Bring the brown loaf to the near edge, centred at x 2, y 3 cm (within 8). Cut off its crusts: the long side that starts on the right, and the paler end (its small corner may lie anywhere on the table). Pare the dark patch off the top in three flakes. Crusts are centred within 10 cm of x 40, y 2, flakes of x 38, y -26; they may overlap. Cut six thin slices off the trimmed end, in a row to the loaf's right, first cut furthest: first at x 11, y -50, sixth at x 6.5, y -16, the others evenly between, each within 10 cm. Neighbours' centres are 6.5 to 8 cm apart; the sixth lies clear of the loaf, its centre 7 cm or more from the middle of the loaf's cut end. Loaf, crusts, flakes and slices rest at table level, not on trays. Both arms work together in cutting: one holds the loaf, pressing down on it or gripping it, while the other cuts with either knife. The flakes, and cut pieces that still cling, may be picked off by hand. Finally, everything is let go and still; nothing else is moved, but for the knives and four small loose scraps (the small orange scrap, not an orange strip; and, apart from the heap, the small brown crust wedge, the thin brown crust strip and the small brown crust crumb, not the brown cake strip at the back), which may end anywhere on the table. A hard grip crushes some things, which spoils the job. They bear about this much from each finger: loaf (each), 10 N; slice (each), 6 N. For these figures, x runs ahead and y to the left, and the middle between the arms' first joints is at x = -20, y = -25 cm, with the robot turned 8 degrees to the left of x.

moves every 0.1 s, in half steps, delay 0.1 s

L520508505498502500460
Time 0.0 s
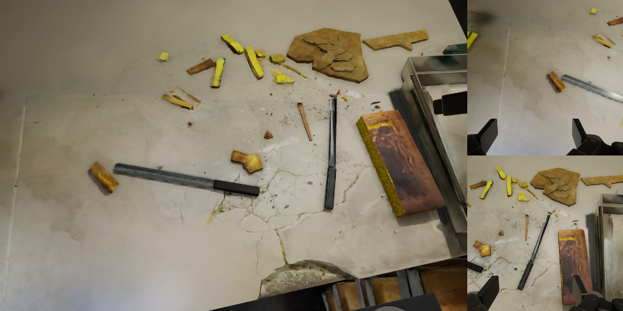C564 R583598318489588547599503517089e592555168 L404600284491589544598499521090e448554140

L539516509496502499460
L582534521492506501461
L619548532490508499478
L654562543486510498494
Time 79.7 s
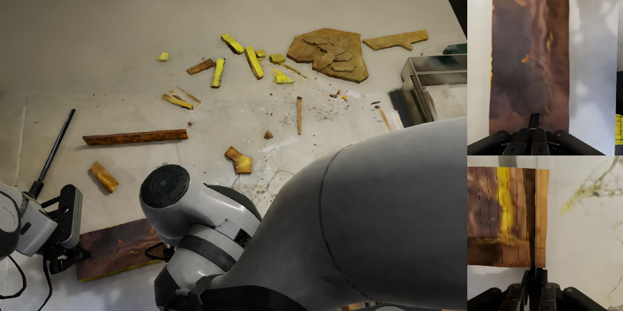C564 R479685272505599487595500530017e554535251 L414682273526595481525475406000e428528215

R494494501 L495516524
R496492501 L495516524
R496492501 L495516524
R498494500 L495516524
R498494500 L495516524
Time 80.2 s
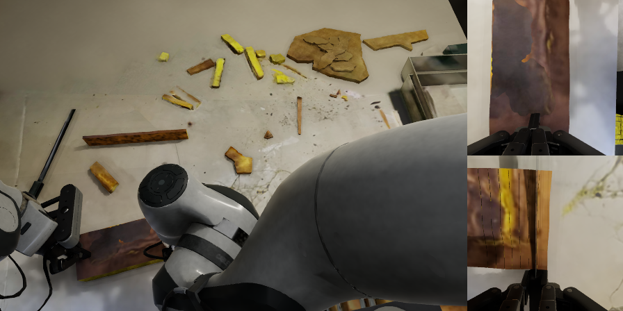C564 R478685272504599486595500530017e554536252 L414682273526595481525475406000e428528215

R498494500 L495516522
R498496500 L495516522
R500496500 L495516522
L495516522
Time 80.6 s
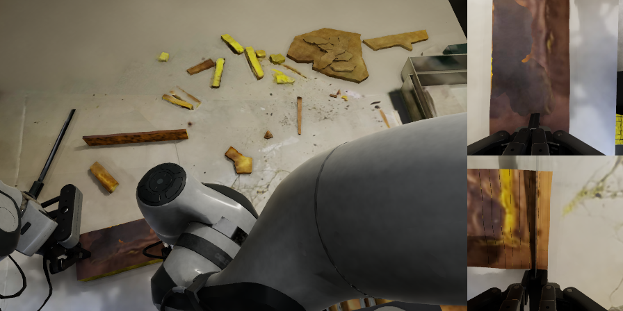C564 R478685272505599486596499530017e553536252 L414682273526595481525475406000e428528215

L495516522
R499508496498500500490 L495516522
R497518494494500499490 L495516522
R499526492492500499490 L495516522
R499532490490500499490 L495516522
R500538488488500498490 L495516522
R500542486486500498490 L495516522
R498542488488500500490 L495516522
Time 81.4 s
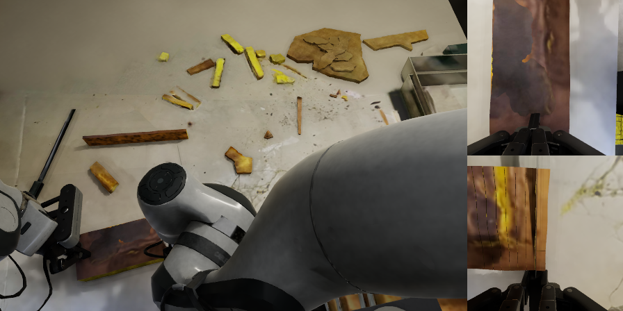C564 R479687272506599485596499529017e552537253 L414682273526595482525475406000e428528215

R499538490488500500490 L495516522
R499536490490498501490 L495516522
R499534492492498503490 L495516522
R499534494494498503490 L495516522
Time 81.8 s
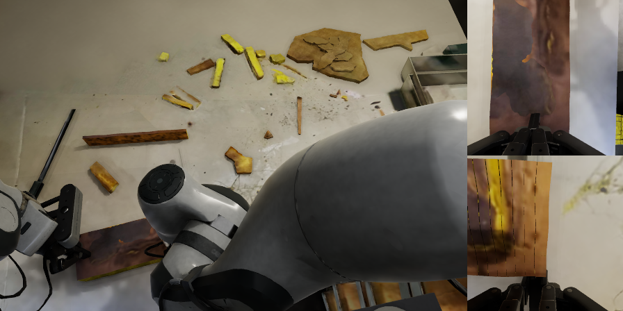C564 R479690271507598483596498529017e551538255 L414682273526595482525475406000e428528215

R501532496494498503490 L495516522
R500522498494498503490 L495516522
R500512500494498503490 L495516522
R502502502495498503490 L495516522
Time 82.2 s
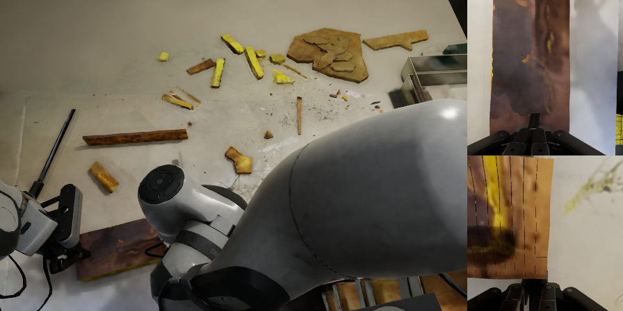C564 R479690271507598482596498529017e550539256 L414682273526595482525475406000e428528215

R503494505495498503490 L495516522
R511496506495498503490 L495516522
R519496509495498503490 L495516522
R527498510495500503490 L495516522
R535498511 L495516522
R543498510 L495516522
R549498509 L495516522
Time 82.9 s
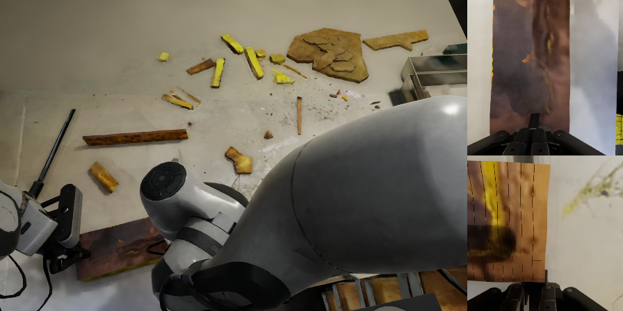C564 R479690272507598482595499530017e550539256 L414682273526595482525475406000e428528215

R556498506 L495516522
R562498502 L495516522
R566498503 L495516522
R566496503 L495516522
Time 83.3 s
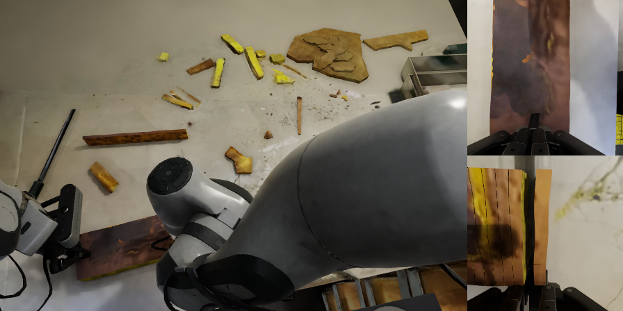C564 R482691274507598482595499530017e551538256 L414682273526595482525475406000e428528215

R555496499 L495516522
R545496496 L495516522
R526492489 L495516522
R512488485 L495516522
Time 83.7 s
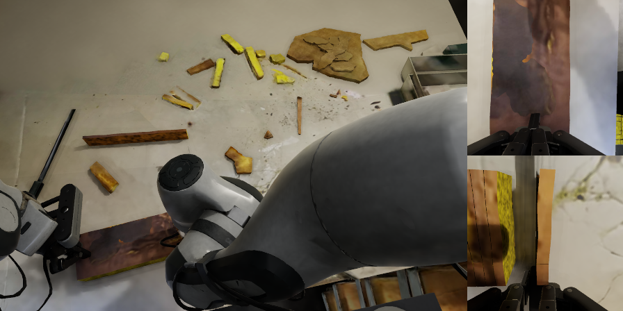C564 R485690275507598482595499530017e553537256 L414682273526595482525475406000e428528215

R510464485 L495516522
R512442484 L495516522
R518418484 L495516522
R526400485 L495516522
